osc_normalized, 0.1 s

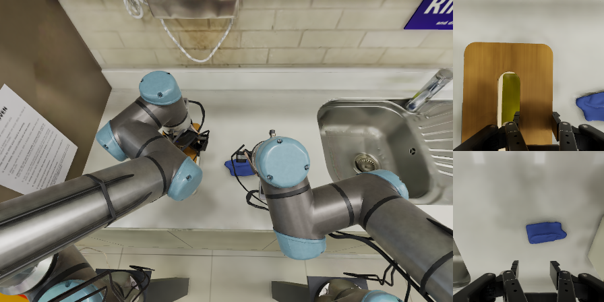R 373 -85 173, 47 -1 -88, 1 100 0, 50. L 418 129 101, 4 -4 -100, 0 -100 4, 47. Camera 80 -9 755, 47 3 -88, 3 -100 -2

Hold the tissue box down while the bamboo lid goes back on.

[0.000, 0.000, 0.000, 0.000, 0.000, 0.000, -0.15, 0.002, 0.005, 0.003, 0.000, 0.000, 0.000, 0.84]
